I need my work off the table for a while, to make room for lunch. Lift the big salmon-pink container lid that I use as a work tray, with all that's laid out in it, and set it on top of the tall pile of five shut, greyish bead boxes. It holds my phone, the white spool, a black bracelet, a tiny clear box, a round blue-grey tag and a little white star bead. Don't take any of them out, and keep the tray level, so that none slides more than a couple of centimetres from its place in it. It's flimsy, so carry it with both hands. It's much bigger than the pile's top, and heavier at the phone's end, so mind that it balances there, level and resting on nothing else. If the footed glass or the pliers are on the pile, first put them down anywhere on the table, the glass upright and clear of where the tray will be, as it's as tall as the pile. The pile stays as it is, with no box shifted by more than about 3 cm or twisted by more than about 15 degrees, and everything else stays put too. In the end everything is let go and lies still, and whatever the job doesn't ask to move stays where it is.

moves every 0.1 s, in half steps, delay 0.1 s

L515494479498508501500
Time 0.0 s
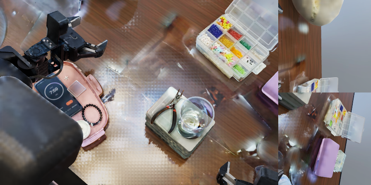C568 R564710289530559575593499464107e491705204 L468716391567531568571499430107e378707291

L528490459499516502500
L541484444499520502500e465492532
L541484437497522505500e461490541
L541484435498524507500
L527486462501514502500
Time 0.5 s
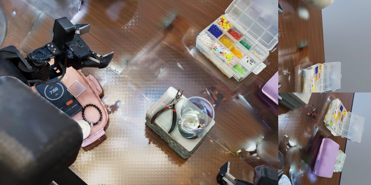C568 R564710289530559575593499464107e491705204 L476713380575535557561499421107e373706296

L529486461500516500500
L536486449497520503500e489496538
L544480439497522505500e495498545
L529482463501514504500
L530482459501516502500
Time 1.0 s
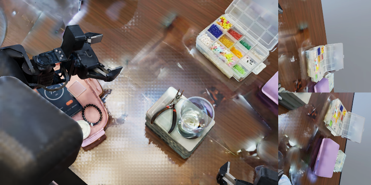C568 R564710289530559575593499464107e491705204 L484710368581538544548499412107e372706303

L536484447499520502500
L543480437499524502500
L530484459501516502500
L530484459501516502500
L536484447499520504500
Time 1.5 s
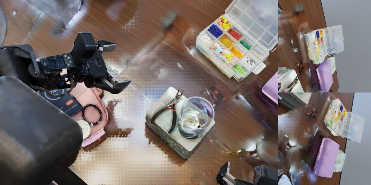C568 R564710289530559575593499464107e491705204 L491707357586541532535499406107e375706309

L543478437499524504500
L531482461500516500500
L533482460500516500500e523498533
L537484447501518504500e536498540
L542480441502522506500
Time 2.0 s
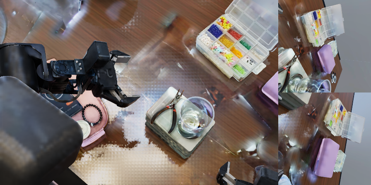C568 R564710289530559575593499464107e491705204 L500704344588544517520499402107e382707316

L529484461501516502500
L531484461500516500500
L534488449499518504500
L537484445501520504500
L532484458501516502500e538490533
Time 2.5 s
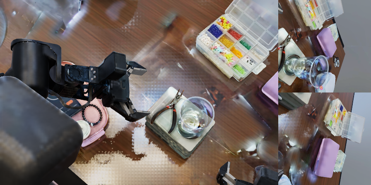C568 R564710289530559575593499464107e491705204 L508701332588547504504500400107e392707322

L524490467501512502500e529488532
L520492480502508501500
L517494477501508502500
L515494479501508502500
L512494484501508502500e513490526
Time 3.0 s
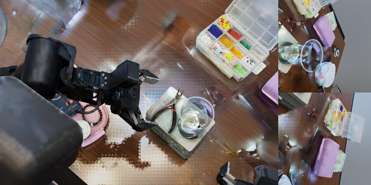C568 R564710289530559575593499464107e491705204 L513699325587549496495500400107e400705327

L508496485500506500500e508488529
L509496494502504501500
L508498490
L510496489500504500500
L506498492e501490518
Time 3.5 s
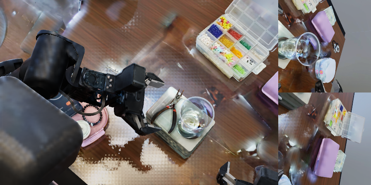C568 R564710289530559575593499464107e491705204 L515698322586550492491501400107e403703331

L503500495e499492519
L501502504
hold
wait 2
L516510500
L532520498
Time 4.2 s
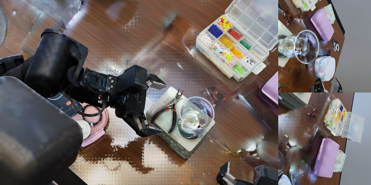C568 R564710289530559575593499464107e491705204 L516698321586550491489500401107e403702333

L548534495
L558538493e527486522
L540526494e519484524
L537526498
L545528498
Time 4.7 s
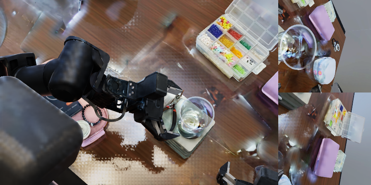C568 R564710289530559575593499464107e491705204 L526704320586550491490500401107e407700336

L531524494
L521514494
L524510496
L515508496500500500460e511492510
L505502497500500500460e505492511
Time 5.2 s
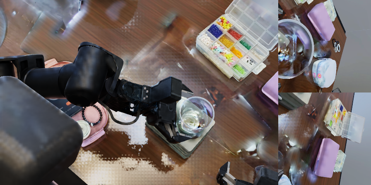C568 R564710289530559575593499464107e491705204 L534709319586550491490500401103e411699337

L501500504501500502460
L501500502500502500471
L500500500500500500476
L500500500500500500476
L499500498500500500476
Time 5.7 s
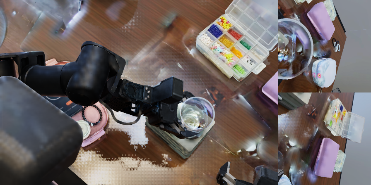C568 R564710289530559575593499464107e491705204 L535709319586550491490500401074e412698338

L499486498
L500470500
L502454499
L507440502
L506458500
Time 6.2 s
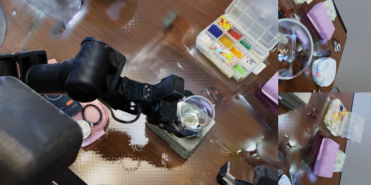C568 R564710289530559575593499464107e491705204 L534706319585551491489500401074e414698338

L505476503e506490513
L502492501e499492513
L503494503
L502494501
L502494501
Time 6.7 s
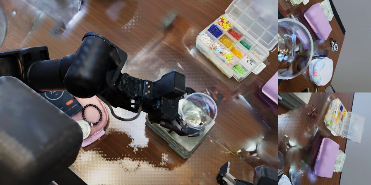C568 R564710289530559575593499464107e491705204 L534702319586550491489500401074e416696339

L502494501
L501496502
L500496500
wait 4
L494500522
L489500542
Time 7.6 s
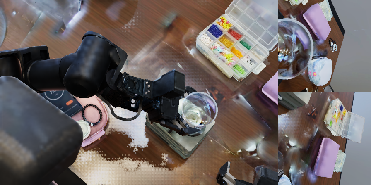C568 R564710289530559575593499464107e491705204 L534701320586550490489500401074e415696340

L483500567
L480502572
L482502571
L482502571
Re509494487 L480500574
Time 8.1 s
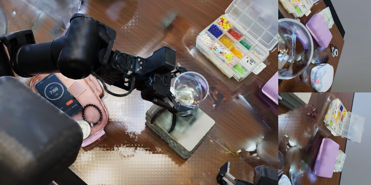C568 R564710289530559575593499464107e491705204 L530701332586550490489500401074e409693347

Re510494485 L479502578
R491500505498502499495 L481502577
R474502519500502500495 L479502578
R462500529502502501495 L479502578
R455502533501504502489 L481506576
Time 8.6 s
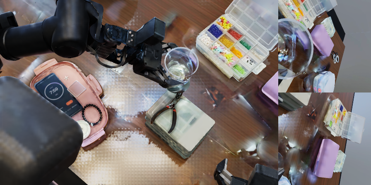C568 R561710291532559574593498462103e490705204 L525701351586550490489500401074e400687354

R446502539501504502491 L479514576
R443502542502502501493 L478518574
R441502543502502501489 L479530570
R439504541501504502491 L482540565
R441502543501502502493 L481548559
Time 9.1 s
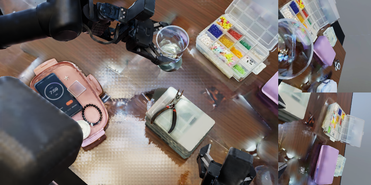C568 R550711299536559572590498457088e485707209 L521704368587549490489500401074e394683357

R441502543503502503489 L482552557
R441502543502502501491 L481556555
R439504541501502502493e479502516 L481558553
R439506541501502502489e479502516 L480558551
R441502541501502502491 L480560551
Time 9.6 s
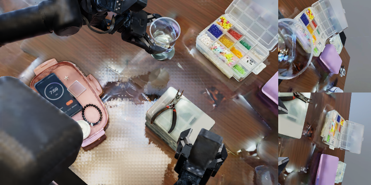C568 R537711308539559571588498453075e478707214 L517715382587549491489501401074e392682358

R441504541501502504493 L480560551
R439504543501504504490 L484564541
R442504540501504502491 L488562532
R454504531500502500493 L490556523
R466504521 L493540512
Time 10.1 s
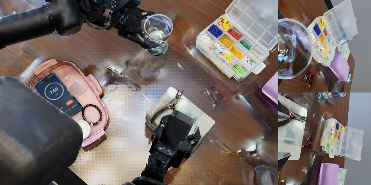C568 R525711318542559570586500449060e475708218 L514728393587549491489501401074e393684357

R471504516501500502491 L497532503
R473504515500502500492 L498530499
R477504514498502501494 L497530497
R474504513 L497526497
R486502508 L499520496
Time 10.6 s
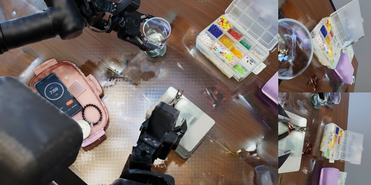C568 R518712322543559569585500448051e475708219 L513735394586549491490500401074e395685356

R486502508 L497518497
R486502508 L497516497
R487502506500502500500 L497516497
R487502506 L499516496
R485504504e519502495 L499516496
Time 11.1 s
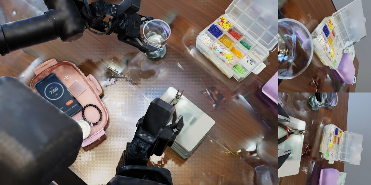C568 R517712324544558569585499447051e475708220 L513737394586549491490500401074e396686355

R488504503e525502493 L497512497
R501504498 L497508497
R499504498 L498506499
R497504497 L498506499
R497504497 L498506499
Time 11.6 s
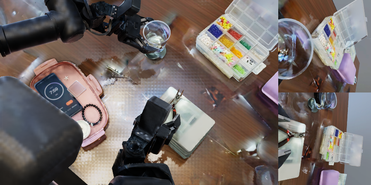C568 R515712325543558569585500447051e478708220 L513738394586549491490500401074e397686355

R497502497 L499506498
L499504498
L498504499
L498504499
L498504499
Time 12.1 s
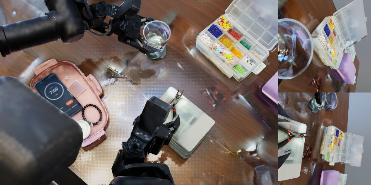C568 R515712325543559569585500447051e478708220 L513738394587549491490500401074e397686355

L498504499
L498504499
L498504499
L498504499
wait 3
R507510511
R512520522
R519532534
R525538541e553506511
R525538541e559504511
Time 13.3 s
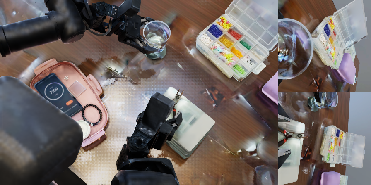C568 R517717329543559569585500447051e481709221 L513739394587549491489500401074e397686355

R530534535
R516518523
R507512517
R507510517e540498502
R503508512500500500460e537498498 L500502500500500500533
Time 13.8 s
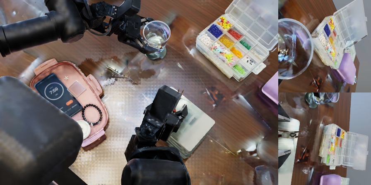C568 R521723336543559568585500447051e490710223 L513739394587549491489500401074e397686355

R507502504499500498460 L500502500500500500533
R499500502500498500461 L500500500500500500528
R501500502500500500479 L503492503501500498510
R500502500500500500485 L503490503
R500502500500500500485 L503492503
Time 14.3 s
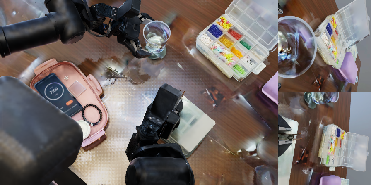C568 R522723336543559569585500447016e494709223 L513740394586550491489500401106e397686354

R500502500500500500485 L503496503
L502496501
R500490500
R500482500
R501478502
R501476504e524498506
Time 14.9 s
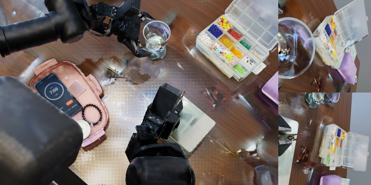C568 R522722336543559568585499447016e494709224 L513739394586550491489500401106e397686355

R501478502e532498504
R505482503
R501484504
R501482502
R501480502e530496502
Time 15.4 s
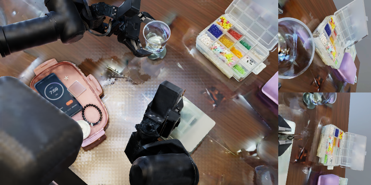C568 R522719336543559568585499447016e497709225 L513739394586550491489500401106e397686355

R501482504e535494501
R505490503
R501492502
R499494502
R501494502
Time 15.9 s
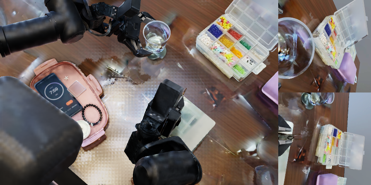C568 R522717336543559568585500447016e502708225 L513739394586550491489500401106e396686355

R501496502
R499496502
R499496502
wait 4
R493500488500492500490 L480488503
R486500477500484500490 L458478505
R484504463498478499490 L436474509501500502500
R483504459498476499490 L431474506
R485504459499478498490 L431472504499502504500
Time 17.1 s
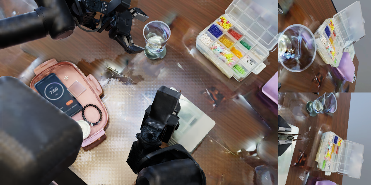C568 R518716332534558574591501458016e506707219 L505734395586549491489501401106e388684356

R485504459499478498490 L427484499500508506500
R482506457498476499490 L424494495503514510500
R482504457498476499490 L422500496501516510500
R482504457498476499490 L421506492503518512500
R482506455498474499490 L421516490504520515500
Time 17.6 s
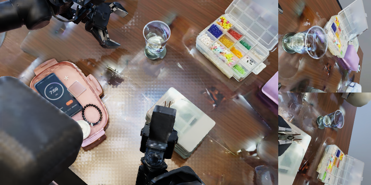C568 R513716323517558580598501478016e516699204 L488730395582555483479500402106e375677357

R484506457498476499490 L426518487504520515500
R482512455498476499490 L427516491504520514500
R480516456498474499490 L425514489504522514500
R479520454498476499490 L425518491504520515500
R482534455498476499490 L425518491506520515500
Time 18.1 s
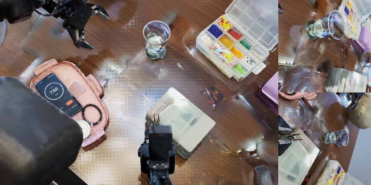C568 R508717315501558582600501499016e525687191 L472732392572563471463501407106e367671358

R477552454496476499490 L423516490506522515500
R479562454494478500490 L425516489506520513500
R481570460494482502490 L427516491507518512500e473486491
R487578466496486499490 L424518487507520512500
R486582471496486499490 L426514487506520513500
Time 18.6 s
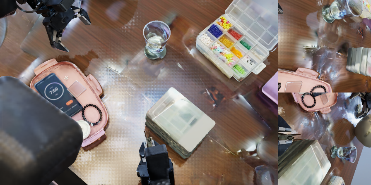C568 R503728306485557581598499519016e530675183 L452735389557574463445501417106e360665357

R487578476496488501490 L423514490507520512500
R491576482496492501490 L421516490509522512500
R494570485498494501490 L424516487507522512500
R495562491 L422516488507520512500
R498552494 L425516491507518512500
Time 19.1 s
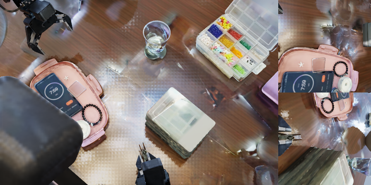C568 R500744302478558578596499527016e528676182 L437737387544581460431502428106e354660356

R499542498 L433514491507516511500
R500532500 L450512493504512507500
R500516500 L457510493504510507500
R500506500 L463510493504508507500
R501506496 L467506494503508505500
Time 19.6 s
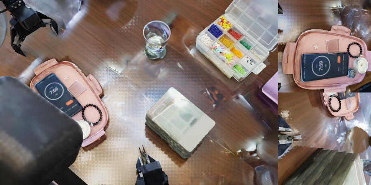C568 R500752301478558579596499527015e526680184 L423740386532586460422501438106e350655354

R501506496 L474506495503508503500
R501506496 L478506496503506503500
R501506496 L481506497
R501506496 L482506496
R501506496 L482506496501504502500
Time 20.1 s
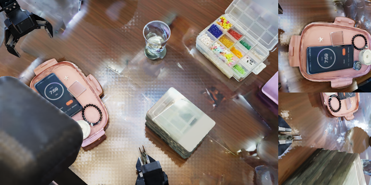C568 R500752302478558579596499527015e526680184 L418740385529587461419501441106e349653354

R501506496 L481506497
R501506496 L481506497501504504500
R501506496 L485506498
R501506496 L491504498
R501506496 L493502498
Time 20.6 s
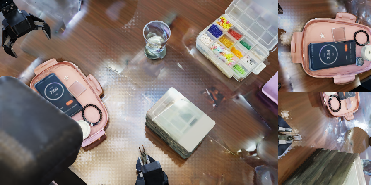C568 R500752302478558579596499527015e526680184 L416741385528588461417501444106e348653353

R501506496 L493502498
R501506496 L493502498
R501506496 L495502497
R501506496 L496502499
R501506496
R501506496
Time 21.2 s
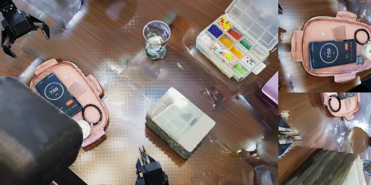C568 R500752302478558579596499527015e526680184 L415741384527588461417500444106e348652353

R501506496
R501506496498500501531
R501506496498500501531
R501504498498500501526
R498498501500500500509
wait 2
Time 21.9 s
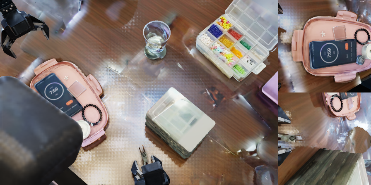C568 R500753301478559578596500527045e526680183 L415741384527588461417500444106e348652353

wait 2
R501478496
R504456491
R490436492493494498517
R472428495486490495517
R450446515486484493524
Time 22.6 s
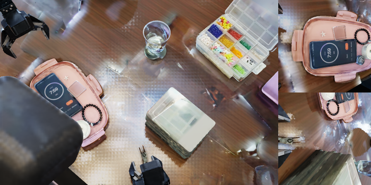C568 R498745299477562575596501529054e529677183 L415741384527588461417500444106e348652353

R439474529483482490515
R450486530488486495509
R450482538490486494515
R442496532483484490513e474580598
R446486537490486494509
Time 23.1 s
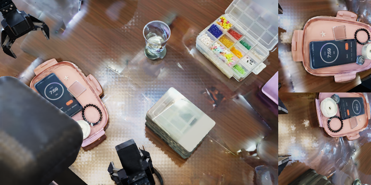C568 R486742302473576559591500541080e528688196 L415741384527588461417500444106e348652353

R450484536493486496515
R455494526488488493513
R453492527490488494510
R465492526495490495500
R472494520495492495510
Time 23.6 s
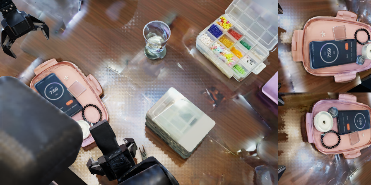C568 R474741307472584547586500551098e523700217 L415741384527588461417500444106e348652353

R477496514495494495509
R493498519496496493507
R499498519497498495500
R495498514497498497500
R494500510497498497500
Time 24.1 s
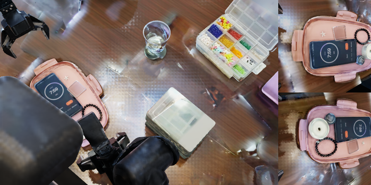C568 R469741309472587542584501554107e526700231 L415741384527588461417500444106e348652353

R494500508497496497500
R494500508
R494500508499498496500
R495500503e514488523
R499500504e516488514
